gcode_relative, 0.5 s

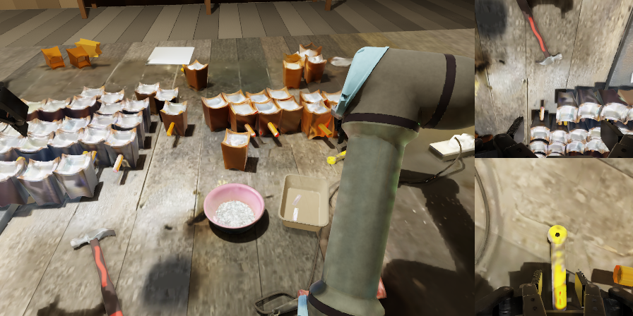R 724 -497 62, 0 0 -100, 93 36 0, 42. L 375 357 415, 45 -1 -89, 1 100 0, 87. Camera -122 3 713, 78 -10 -62, -13 -99 0

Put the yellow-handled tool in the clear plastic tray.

T1 G91 G1 X0.1 Y-0.6 Z-24.1 A0.0 B0.0 C0.1 S41.9
T2 G91 G1 X0.0 Y0.0 Z0.0 A0.0 B0.0 C0.0 S87.3
